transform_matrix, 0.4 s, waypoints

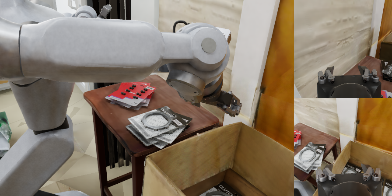R 419 -392 267, 47 49 -73, 71 -70 -1, 80. L 416 240 195, 80 -45 -40, -50 -86 -2, 70. Camera 98 -925 651, 23 83 -50, 96 -26 1
right matrix: 0.517 0.713 0.474 0.419 0.516 -0.701 0.492 -0.392 0.683 -0.009 -0.730 0.267; gripper: 0.080
left matrix: 0.333 -0.502 0.799 0.416 -0.217 -0.865 -0.453 0.240 0.918 -0.023 -0.397 0.195; gripper: 0.070

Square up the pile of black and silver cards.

right matrix: 0.379 0.881 0.284 0.427 0.703 -0.474 0.531 -0.348 0.602 -0.002 -0.798 0.239; gripper: 0.071
left matrix: 0.410 -0.627 0.663 0.408 -0.342 -0.779 -0.525 0.175 0.846 -0.011 -0.534 0.190; gripper: 0.052
